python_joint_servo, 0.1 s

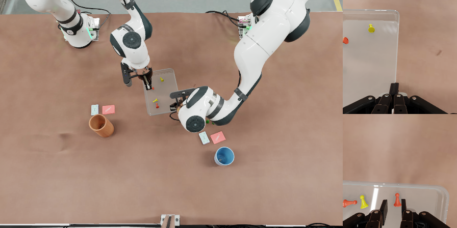R joints 66 20 -15 -131 15 153 116, 343 -102 54, 1 5 -100, -97 -24 -2, 27. L joints -20 58 -26 -76 -6 105 132, 426 61 30, -60 -12 -79, -21 98 1, 2. Camera 866 32 1037, -35 -2 -94, 0 100 -2
right.servo_j([1.151, 0.352, -0.265, -2.280, 0.255, 2.666, 2.019])
right.gripper.move(0.027)
left.servo_j([-0.346, 1.006, -0.448, -1.318, -0.101, 1.831, 2.305])
left.gripper.move(0.002)

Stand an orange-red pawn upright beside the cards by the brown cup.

right.servo_j([1.150, 0.357, -0.264, -2.277, 0.255, 2.660, 2.017])
right.gripper.move(0.026)
left.gripper.move(0.000)
